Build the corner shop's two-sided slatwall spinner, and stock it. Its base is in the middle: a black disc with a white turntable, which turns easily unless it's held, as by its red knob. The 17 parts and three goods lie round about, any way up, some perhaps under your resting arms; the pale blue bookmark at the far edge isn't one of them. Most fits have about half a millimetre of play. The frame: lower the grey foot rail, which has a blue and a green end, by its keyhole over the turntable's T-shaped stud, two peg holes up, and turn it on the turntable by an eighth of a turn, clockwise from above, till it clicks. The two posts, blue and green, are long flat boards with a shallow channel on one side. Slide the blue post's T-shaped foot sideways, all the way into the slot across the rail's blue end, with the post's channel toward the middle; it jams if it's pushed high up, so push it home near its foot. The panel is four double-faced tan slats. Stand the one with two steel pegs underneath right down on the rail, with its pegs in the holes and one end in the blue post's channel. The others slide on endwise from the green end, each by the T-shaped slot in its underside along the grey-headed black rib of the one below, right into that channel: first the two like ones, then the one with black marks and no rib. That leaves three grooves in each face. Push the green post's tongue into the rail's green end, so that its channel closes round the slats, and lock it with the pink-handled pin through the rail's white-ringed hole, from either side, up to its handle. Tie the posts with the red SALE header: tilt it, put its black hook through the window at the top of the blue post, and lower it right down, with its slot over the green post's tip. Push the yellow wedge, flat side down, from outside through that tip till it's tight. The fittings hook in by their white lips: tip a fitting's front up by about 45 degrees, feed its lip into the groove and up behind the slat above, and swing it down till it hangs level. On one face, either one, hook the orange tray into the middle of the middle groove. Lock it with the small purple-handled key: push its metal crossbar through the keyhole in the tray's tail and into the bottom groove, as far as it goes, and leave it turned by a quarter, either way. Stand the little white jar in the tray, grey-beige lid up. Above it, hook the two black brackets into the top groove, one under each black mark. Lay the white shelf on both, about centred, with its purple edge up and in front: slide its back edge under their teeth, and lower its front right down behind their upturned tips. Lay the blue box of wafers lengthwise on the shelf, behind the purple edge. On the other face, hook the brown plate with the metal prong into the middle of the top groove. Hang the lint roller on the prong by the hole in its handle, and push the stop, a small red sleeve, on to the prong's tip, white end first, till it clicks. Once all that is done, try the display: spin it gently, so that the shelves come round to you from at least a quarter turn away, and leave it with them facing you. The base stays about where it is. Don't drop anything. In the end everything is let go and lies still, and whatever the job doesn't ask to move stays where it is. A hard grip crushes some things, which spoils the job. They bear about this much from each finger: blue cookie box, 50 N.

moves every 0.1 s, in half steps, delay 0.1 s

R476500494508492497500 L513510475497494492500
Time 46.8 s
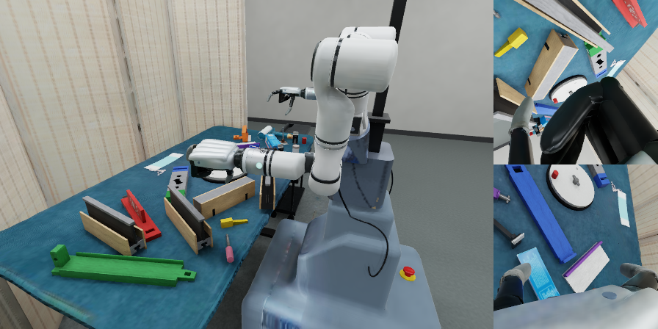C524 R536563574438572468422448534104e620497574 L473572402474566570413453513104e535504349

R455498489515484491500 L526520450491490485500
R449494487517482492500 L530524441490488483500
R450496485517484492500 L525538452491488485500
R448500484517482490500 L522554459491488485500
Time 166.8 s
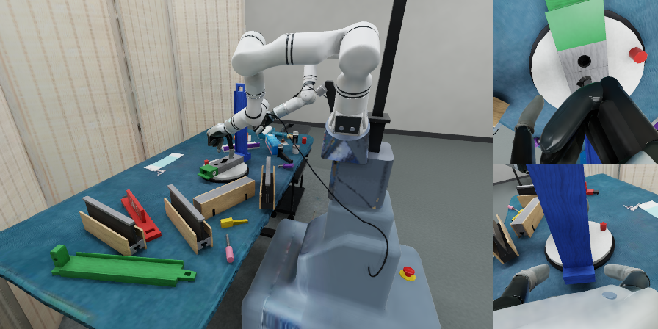C524 R502588545447543427424515564066e572499568 L475597499516598515441498580082e501499424

R497498503 L522484470498538506500
L524484469499538506500
L525484467499538506500
L527484464497538507493
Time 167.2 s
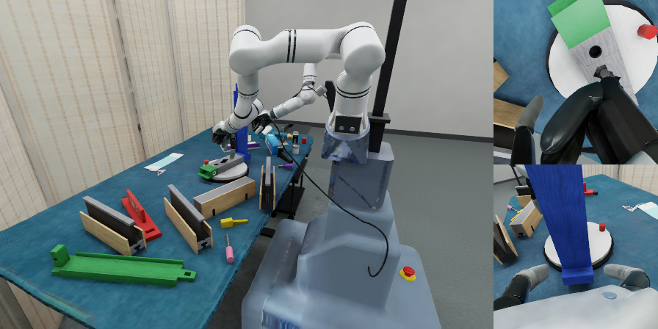C524 R502587545447543427424515564066e571499568 L480594493516598510465496594082e498497410

L526480465497538507493
L528480464497538507491
L525482458498538510493
L525482456499538513491
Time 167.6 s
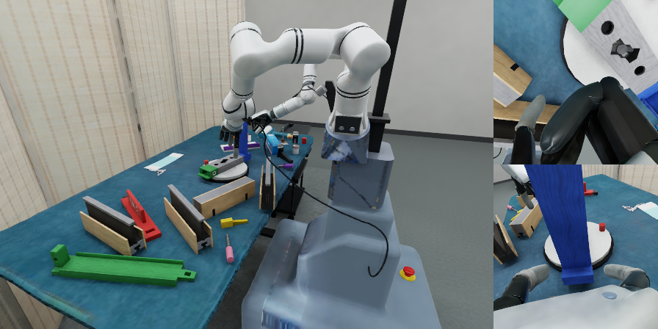C524 R502587545447543427424515564067e571499568 L487590486516599505491497600075e499496397

L527482457498542514494
L534480460498540510491
L535482459498540510493
L536484457499540508490
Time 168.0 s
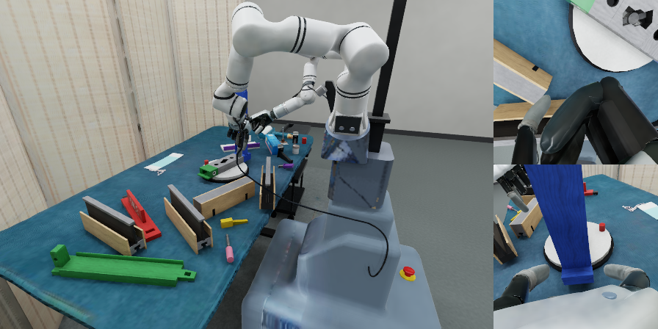C524 R502587545447543427424515564067e571499568 L493586477510600500519498598061e500487397

L535484459499540508493
L534486460499538506490
L536486461499538506492
L534488460499538506490
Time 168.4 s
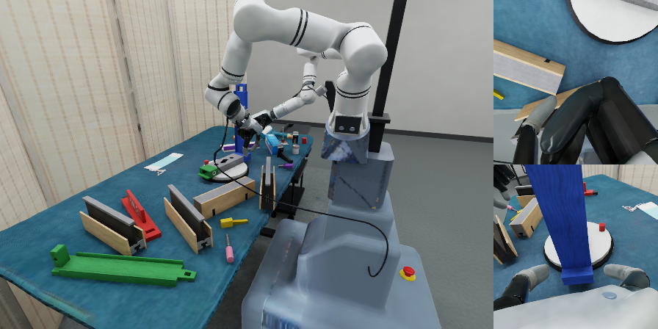C524 R502587545447543427424515564067e571499568 L501584468504600497546501589045e501482398

L533490464499538506493
L529494467499538508492
L531496470499540506495
L528498471498540506500
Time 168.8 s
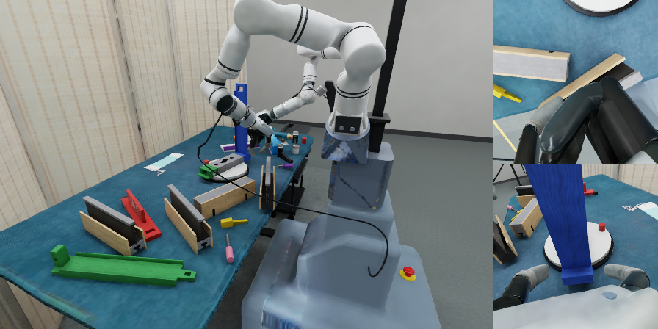C524 R502587545447543427424515564067e571499568 L508582460499600496568504573031e501480401

L527502472498538506500
L526502476499538506500
L523504477498538506500
L521506481498540506500
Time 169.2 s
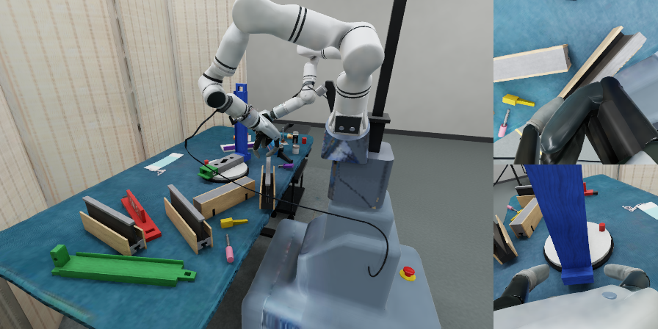C524 R502587545447543427424515564067e571499568 L512582454493600495585509552029e501479405

L518508484499540506500
L515510485498538504500
L514510487498536504500
L510506491498524504500
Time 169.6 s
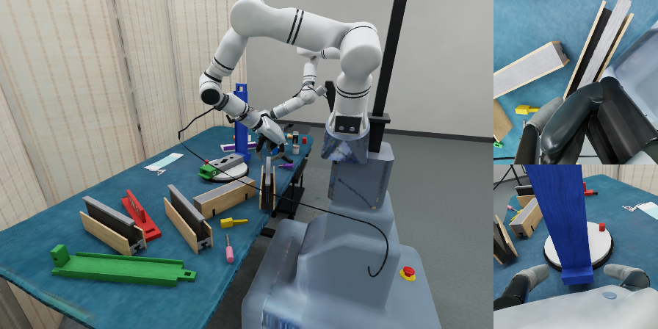C524 R502587545447543427424515564067e571499568 L515584451488599497596513527029e501481412

L509506493498520504500e506500542
L508508492500526504500e506502551
L508508492497524501500
L508510492497526503500
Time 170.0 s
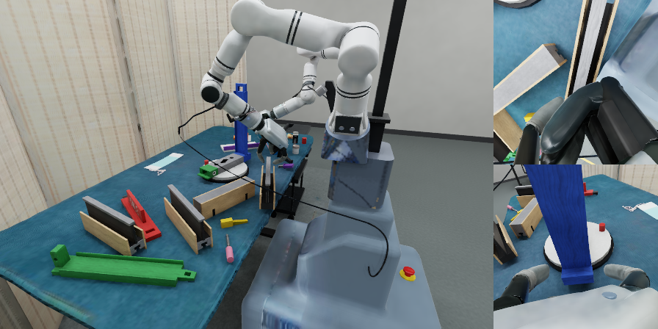C524 R502587545447543427424515564067e571499568 L517586449484599499598516510029e501481419

L508510492498530504500
L507508494499526502500
L503504499499512502500e510502533
Le509496524
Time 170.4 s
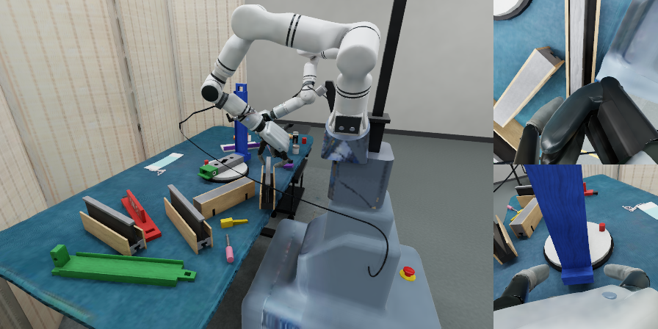C524 R502587545447543427424515564067e571499568 L518587448482598501598518493029e502483424

hold
L505500498
L504500500
hold
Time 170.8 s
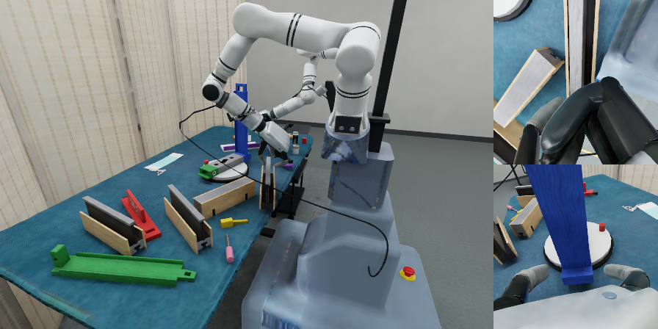C524 R502587545447543427424515564067e571499568 L518587448482598501598518492029e503483427

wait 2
L497518501
L496532500
L494532498
L494526499
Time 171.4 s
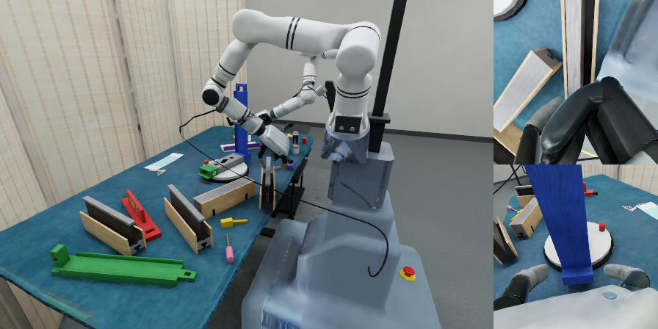C524 R502587545447543427424515564067e571499568 L517591448482598501598518492029e503486428

L496522500e503522519
L497520501e505520519
L496516498
L496510498
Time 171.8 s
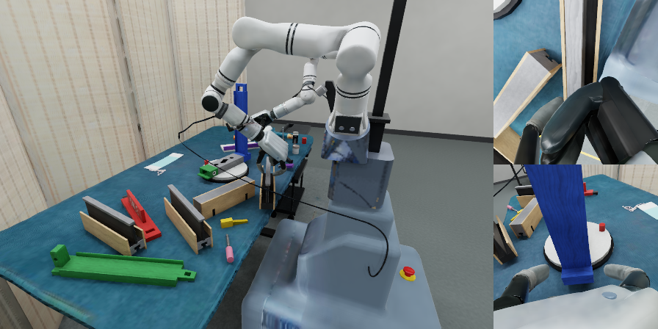C524 R502587545447543427424515564067e571499568 L517596448482598501598518492029e503490430

L498510499
L498514499
L498514499
L498508499500500500473
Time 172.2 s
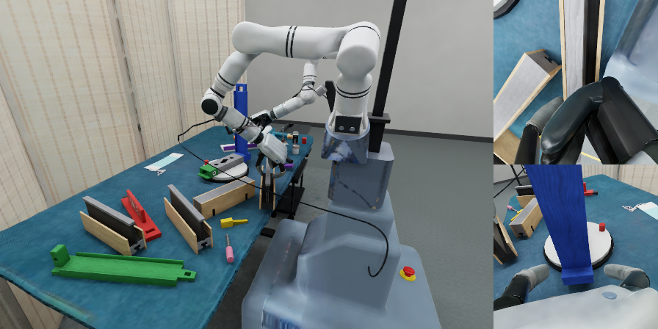C524 R502587545447543427424515564067e571499568 L516598448482598501598518492029e503493430

L501502498500500500473
L501500498500500500494
L498500499500500500495
hold
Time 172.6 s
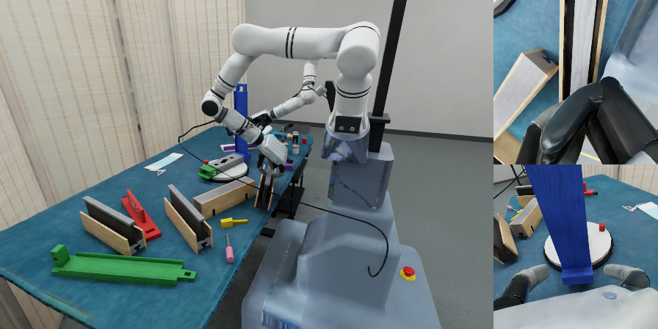C524 R502587545447543427424515564067e571499568 L516599448482598501598518492008e502494430

hold
hold
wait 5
L500478500
L500456500
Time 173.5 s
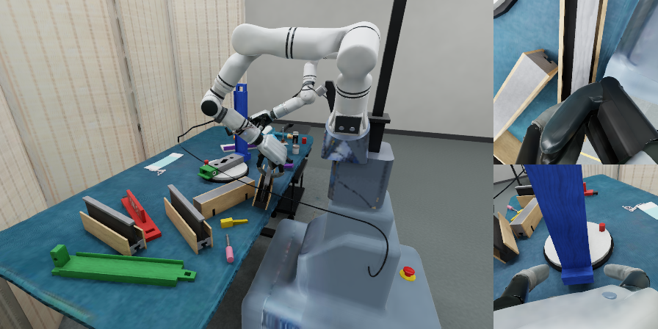C524 R502587545447543427424515564067e571499568 L516598448482598501598518492008e503493430

L497442503
L497444501
L497466501
L497488501
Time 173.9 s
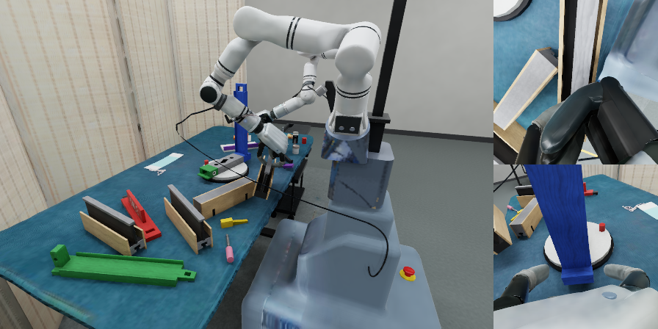C524 R502587545447543427424515564067e571499568 L516588448482598501598518492008e503485429

hold
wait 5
L499494508506484496497
L499488517511468494497
L496486520511462494497
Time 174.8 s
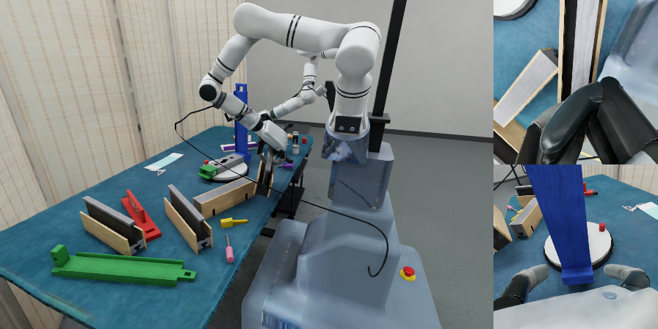C524 R502587545447543427424515564067e571499568 L516586449483599502599517500008e503483427

L495486522510462491497
L493486521510462491497
L491486520510462491497
L491488520510462491497
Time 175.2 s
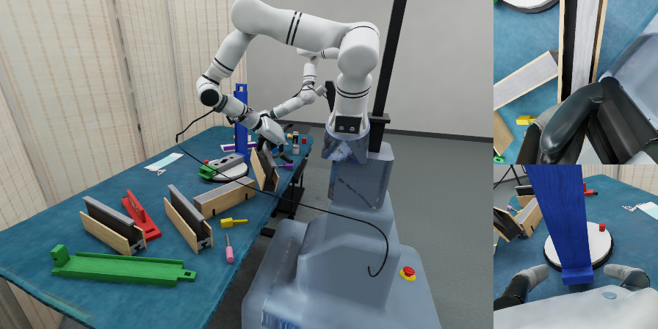C524 R502587545447543427424515564067e571499568 L515583453488599505596510527008e501481418

L491488520508460491497
L491488522507460490497
L488488523506462492497
L487490520506462492497
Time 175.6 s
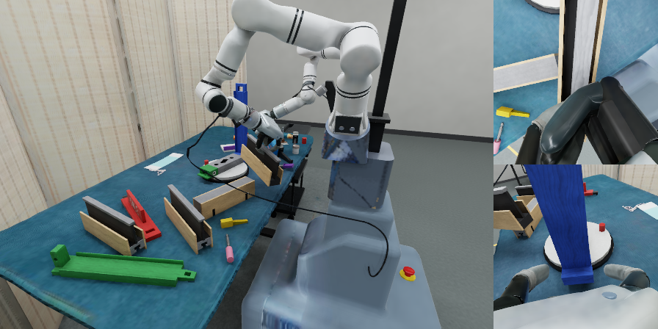C524 R502587545447543427424515564067e571499568 L513581457493599508585501553008e501480411

L487490520507462490497
L484492522505462489497
L483492523505462489497
L483492523502460490497
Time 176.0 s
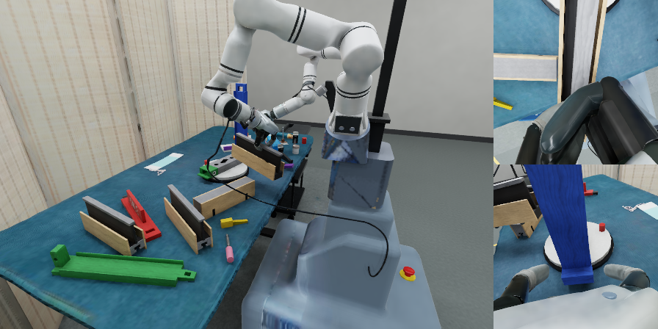C524 R502587545447543427424515564067e571499568 L511579462498599511567493574008e501479405

L482492521502460490497
L482492523502462490497
L480494522500462489497
L479494524500462489497
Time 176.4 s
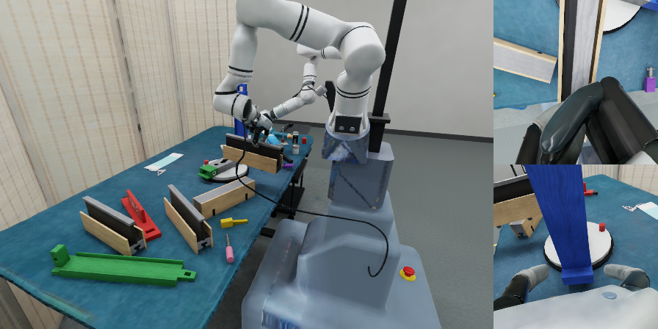C524 R502587545447543427424515564067e571499568 L507577467502599512543488590008e501478401

L480494522498462488497
L479496524498462488497
L476496525498462488497
L474496524497462488497
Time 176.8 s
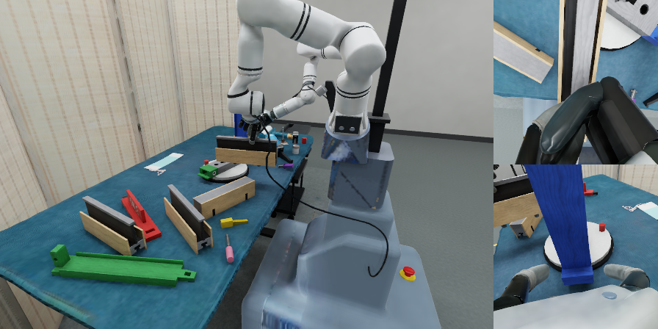C524 R502587545447543427424515564067e571499568 L502576471506599512516487598008e502477399

L474496524496462489497
L475498528495462491497
L477500529494462489497
L478500532494464489497
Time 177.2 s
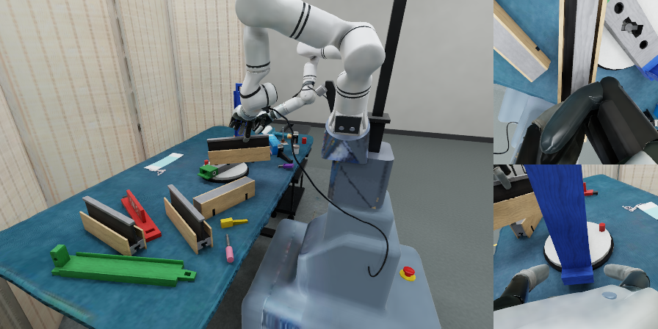C524 R502587545447543427424515564067e571499568 L495576476509599511486490599008e502476402

L475500533493464491497
L473502536492462492497
L471502537492464494497
L470502539491464496497
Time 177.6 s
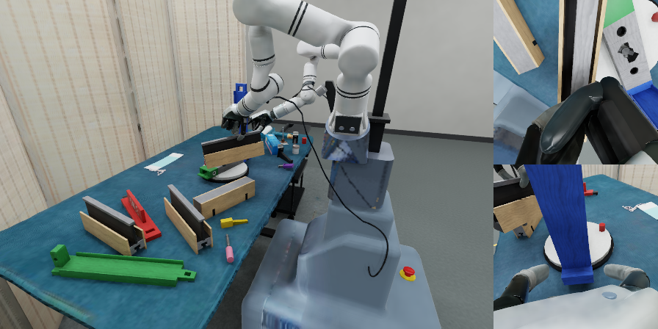C524 R502587545447543427424515564067e571499568 L489576482513599508459498591008e504473416

L463504541489464500497
L464506543487464501497
L463508545487464501497
L464508552488466502497e558506593
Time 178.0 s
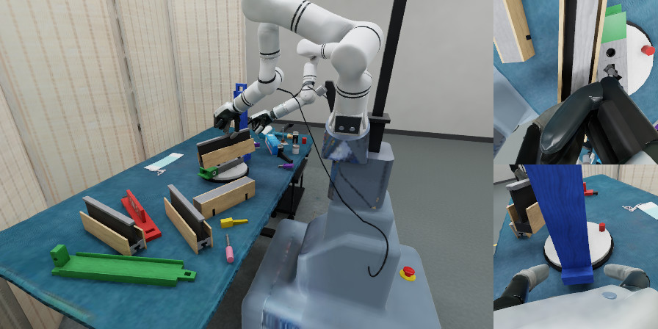C524 R502587545447543427424515564067e571499568 L481577490512599503436506576008e512470435

L464510552488468503497e562518588
L480508535493480501497
L489510535496486500497
L488512534493486501497
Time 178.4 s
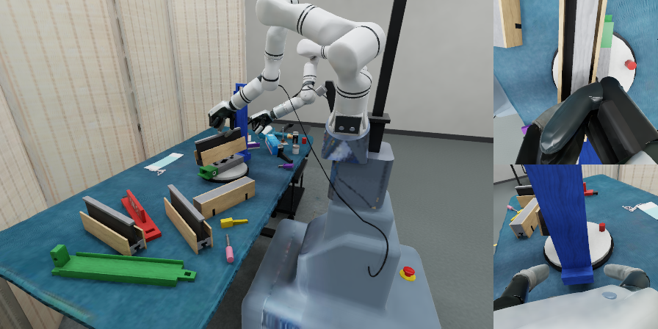C524 R502587545447543427424515564067e571499568 L475579498510599497422510562008e522473450

L491510542497488503497
L493510532497490503497
L497508518499494502497
L503508514
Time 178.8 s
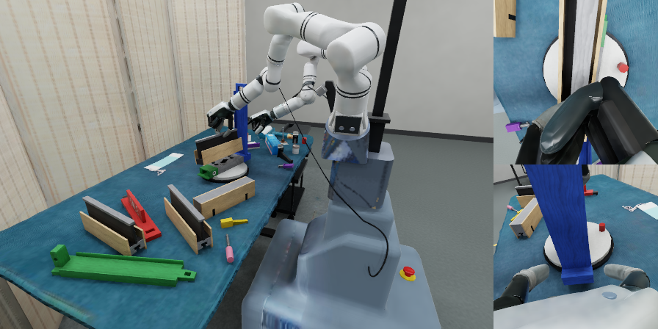C524 R502587545447543427424515564067e571499568 L473581504508599494417510555008e528478457

L503512508
L505514509
L505512509
L505512509
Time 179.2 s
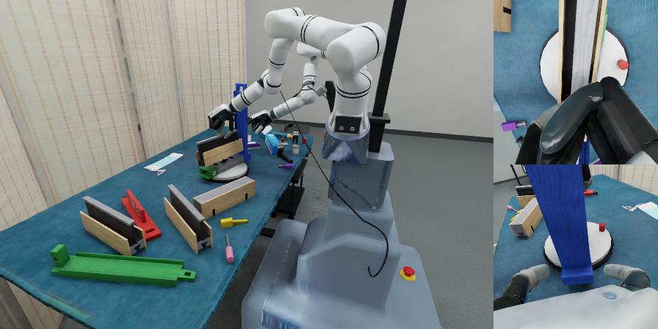C524 R502587545447543427424515564067e571499568 L473583506508600495417510555008e529480459

L506512507
L504508506
L503504503
hold
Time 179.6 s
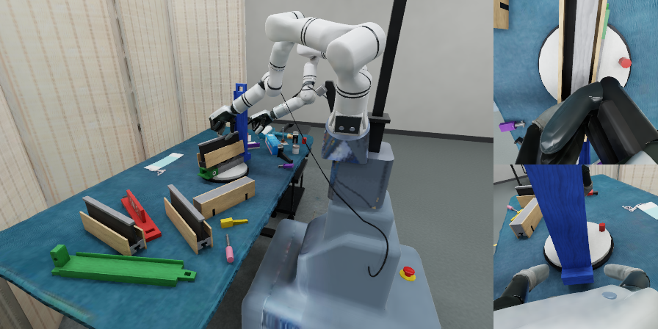C524 R502587545447543427424515564067e571499568 L474585507508600494417510555008e529482460

hold
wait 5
L499498502503500503497
L501498503508500508497
L501500498506502511497
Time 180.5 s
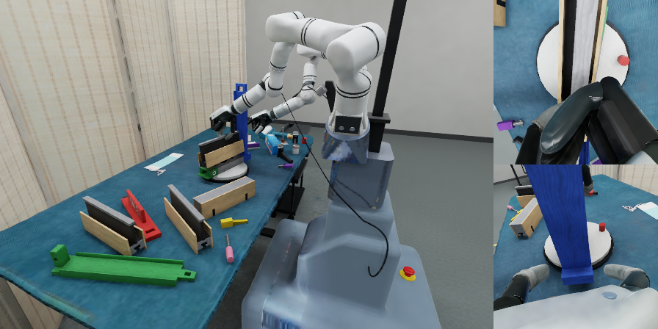C524 R502587545447543427424515564067e571499568 L475584508507600497417507555008e530483460

L501502498506504511497
L500500500508502512497
L501500498508502512497
L501500498505502509497
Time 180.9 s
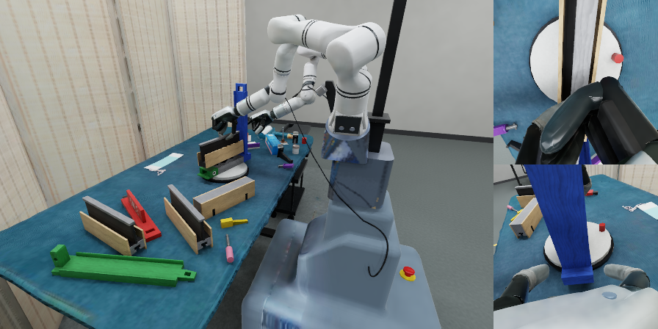C524 R502587545447543427424515564067e571499568 L475585508499600503417498556008e531484461

hold
hold
hold
hold
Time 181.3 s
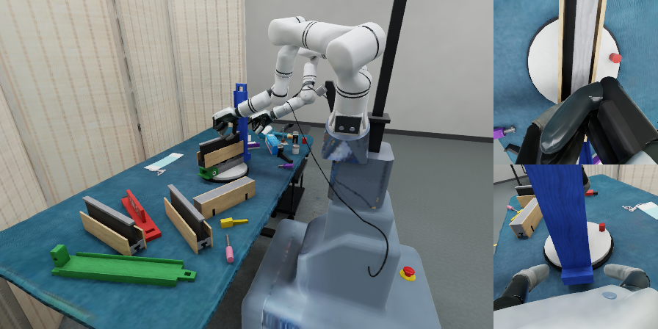C524 R502587545447543427424515564067e571499568 L475585507496600504418495556008e532485462

L497498501
hold
L502498505
L505498509
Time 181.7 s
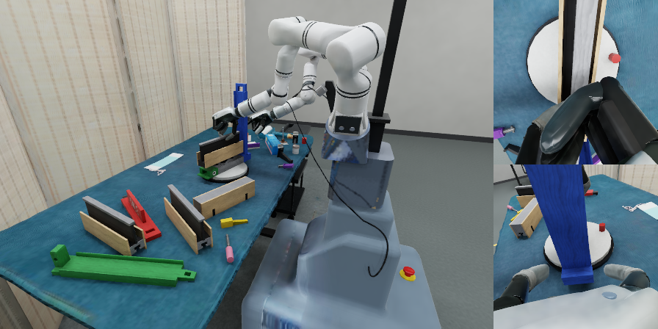C524 R502587545447543427424515564067e571499568 L475585508496600504418495556008e532485462

L509500510
L509502510
L509500510
L509500510
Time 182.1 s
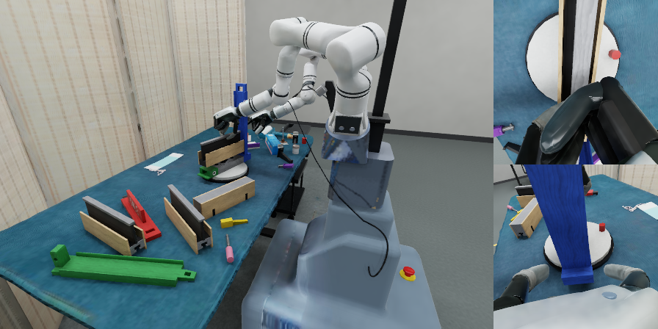C524 R502587545447543427424515564067e571499568 L476584509496600504418494556008e533486463

L506500507
hold
hold
hold
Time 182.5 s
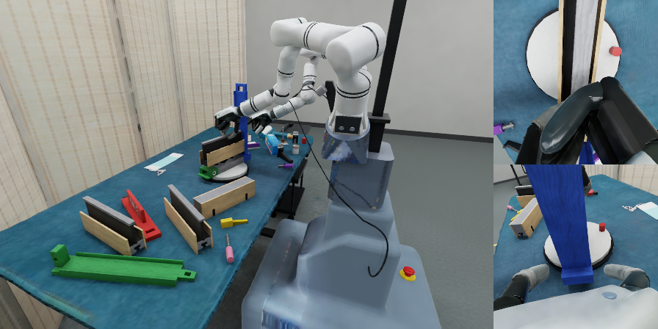C524 R502587545447543427424515564067e571499568 L477584510496600504418495556008e533486463

L502506501
L502510501
L502514501
L500514500
L498508499
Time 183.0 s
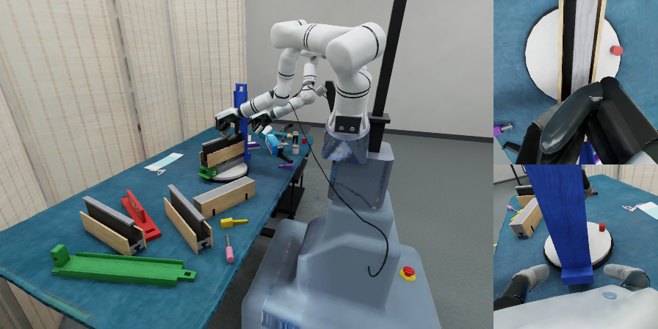C524 R502587545447543427424515564067e571499568 L477586511496600504418494557008e534487463

L498504499
hold
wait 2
L501506498
L501510498
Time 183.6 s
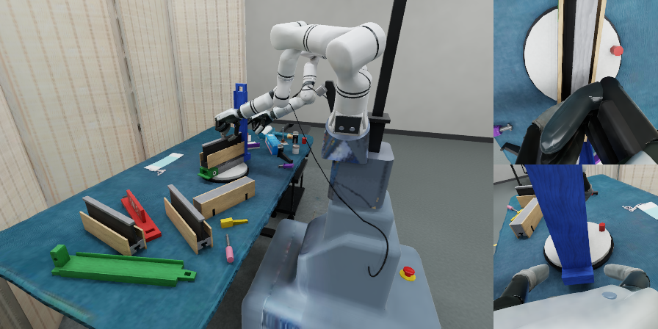C524 R502587545447543427424515564067e571499568 L477587511496600504418494556008e533488464

L501512498
L501514498
L500508500
L500504500
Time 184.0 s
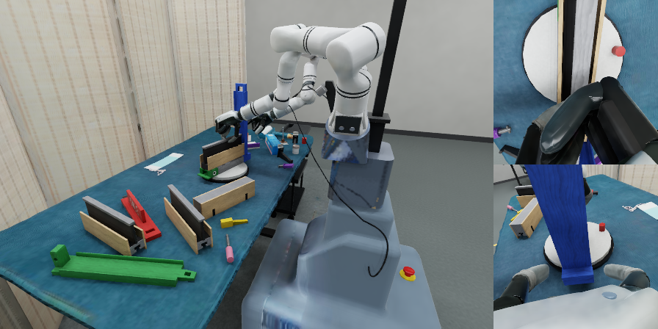C524 R502587545447543427424515564067e571499568 L477589511496600504418494557008e533490464

hold
hold
L500500500500500500524
L500500500500500500524
L500500500500500500513
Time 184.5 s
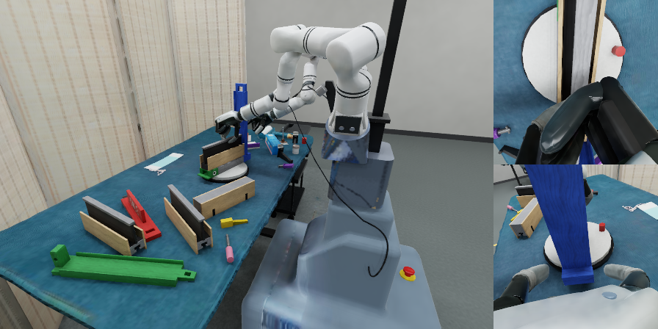C524 R502587545447543427424515564067e571499568 L477589511496600504418494556014e533490464

L502502501500500500505
hold
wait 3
L503472499
L503444497
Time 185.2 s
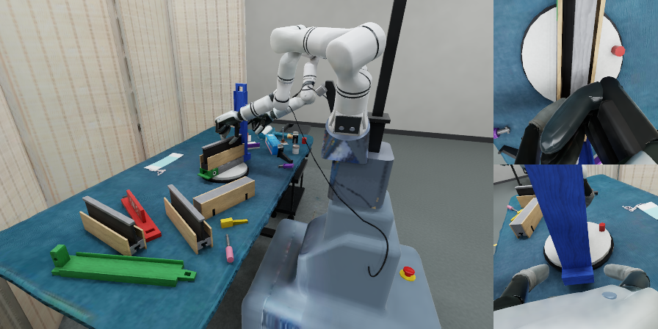C524 R502587545447543427424515564067e571499568 L477588510496600504418494556020e533489463

L494428489504496500500
L492432473507494499500
L486450452510490498500
L481464442512488498500
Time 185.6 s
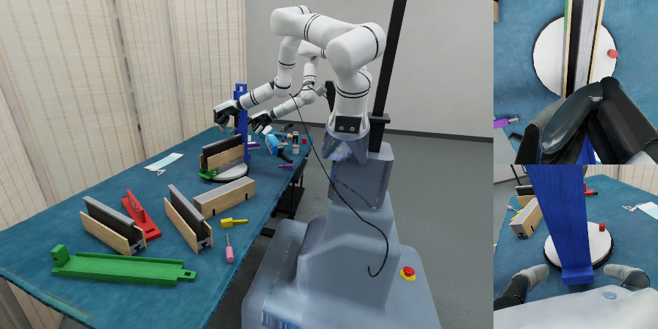C524 R502587545447543427424515564067e571499568 L476576506497600507416493553020e532478460

L477474431512486498500
L475480431512486498500e460478461
L474486428513486499500e456486459
L478490430514484497500
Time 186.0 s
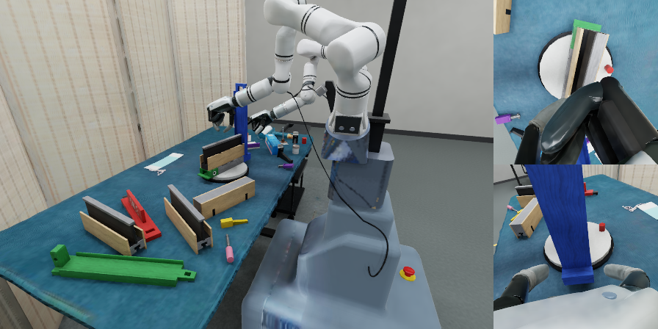C524 R502587545447543427424515564067e571499568 L472571493497599517411490544020e526472453

L476494429512484497505
L474494430514484497505
L475496426514484497500
L476498429514484497505
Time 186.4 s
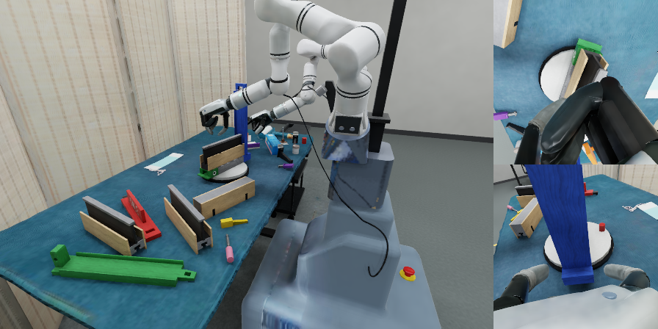C524 R502587545447543427424515564067e571499568 L468570479497596527406488532022e519470446

L474502428513482499505
L474502428513482499500
L487502455507490499500e472508464
L485502454509490499500e472510459
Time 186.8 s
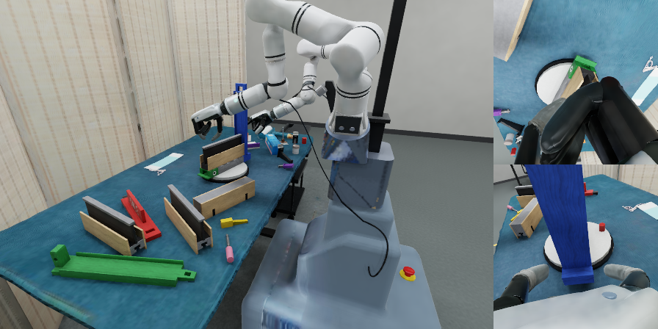C524 R502587545447543427424515564067e571499568 L464571465495593536403487520023e512472438

L482504446516486498500
L476506424514482497500
L486502457507490499500
L484504456507490499505
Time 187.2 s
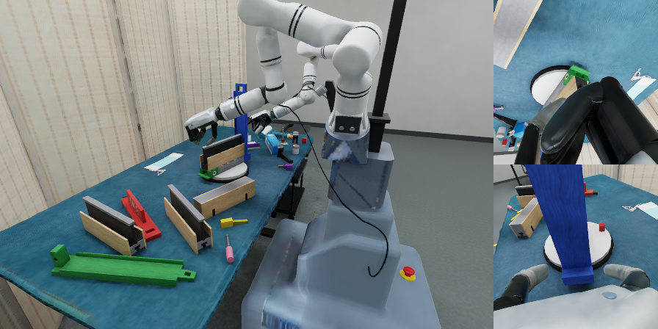C524 R502587545447543427424515564067e571499568 L460572455492590544401487509023e507475429

L480506446514486497505
L475510422514482497500
L487504455509490499500
L487506455509490499505
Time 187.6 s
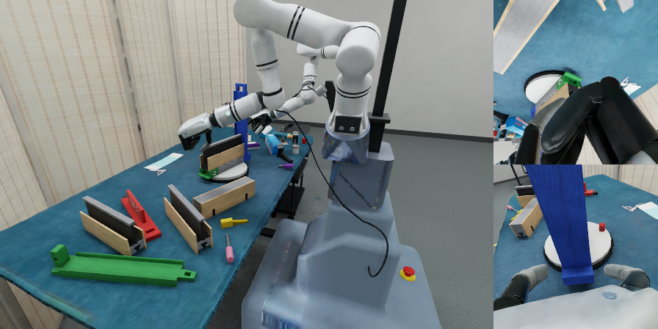C524 R502587545447543427424515564067e571499568 L457573444490586551401488499024e503477421

L480508446514486497505
L474510424514482497500
L476510429514482497500e491512429
L477514427515482496500e495512430
